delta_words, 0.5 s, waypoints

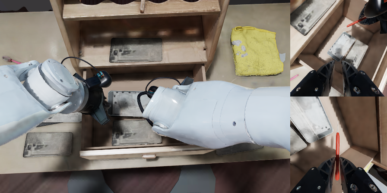R 122 722 212, 20 92 35, 42 -40 82, 9. L -100 670 189, 31 93 17, 58 -4 -82, 19. Camera 835, 1 96 30, 100 -2 0

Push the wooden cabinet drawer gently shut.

R right 6 down 14 away 6 tipaway 3 cw 17 tipleft 5 close 9 L left 7 up 15 near 14 tipnear 1 ccw 7 tipright 1 close 1
